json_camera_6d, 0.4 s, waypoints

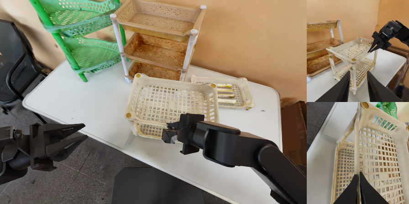R 52 72 419, -60 -11 79, 14 -99 -3, 3. L -177 74 334, 90 -36 25, 43 78 -45, 28. Base. Camera 586, 0 -50 -87
{"right": {"position": [0.052, 0.072, 0.419], "rotation": [-0.788, -0.094, -0.608, 0.142, -0.989, -0.030], "gripper": 0.003}, "left": {"position": [-0.177, 0.074, 0.334], "rotation": [0.035, -0.515, -0.857, 0.434, 0.780, -0.451], "gripper": 0.028}, "base": [0.000, 0.000, 0.000]}

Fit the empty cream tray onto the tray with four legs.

{"right": {"position": [0.051, 0.069, 0.421], "rotation": [-0.790, -0.108, -0.604, 0.159, -0.987, -0.033], "gripper": 0.000}, "left": {"position": [-0.177, 0.074, 0.334], "rotation": [0.036, -0.515, -0.857, 0.435, 0.780, -0.450], "gripper": 0.029}, "base": [0.000, 0.000, 0.000]}
